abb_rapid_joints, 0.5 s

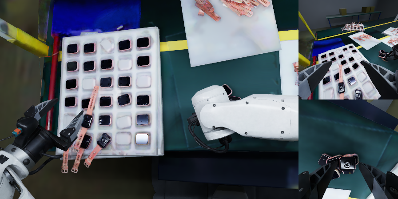R joints -39 -71 -5 -100 -56 -24 74, 288 47 35, 16 6 -99, -36 93 0, 56. L joints 124 -77 -152 -122 -3 29 -78, 256 406 242, 76 -31 -57, -40 -92 -4, 80. Camera 155 -8 893, 18 28 -94, 5 -96 -27
T_ROB_R: MoveAbsJ [-39.0,-70.7,-4.9,-99.7,-56.1,-23.7,73.8], vmax, fine, tool0;
T_ROB_R: g_MoveTo 55.6;
T_ROB_L: MoveAbsJ [124.4,-76.5,-152.3,-122.3,-2.8,28.9,-77.6], vmax, fine, tool0;
T_ROB_L: g_MoveTo 79.6;

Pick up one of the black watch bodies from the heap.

T_ROB_R: MoveAbsJ [-38.1,-70.8,-5.9,-99.4,-56.2,-23.5,72.8], vmax, fine, tool0;
T_ROB_R: g_MoveTo 32.9;
T_ROB_L: MoveAbsJ [127.7,-74.8,-151.3,-122.3,-6.9,28.5,-73.7], vmax, fine, tool0;
